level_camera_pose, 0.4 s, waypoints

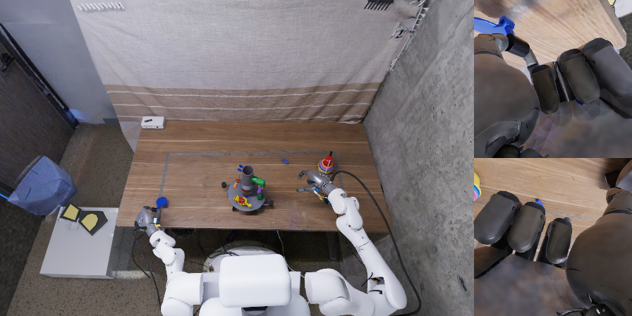R 290 1192 602, -44 89 8, -28 -5 -96, 58, tips -56 -131 234, -55 -198 235, -22 -142 136, 2 -144 130, 17 -149 127. L -450 1328 532, 11 85 52, -98 1 18, 19, tips -70 156 213, -70 186 215, -40 150 120, -16 154 117, 1 158 112. Camera 1402, -1 84 54, 100 2 0
R573798401456589508472495404058t500500500i500500500m500500500r500500500l500500500 L388832383511585552402501518019t500500500i500500500m500500500r500500500l500500500

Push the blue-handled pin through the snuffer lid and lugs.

R573798401455589508472494404060t500499500 L391827385514584553403502523000
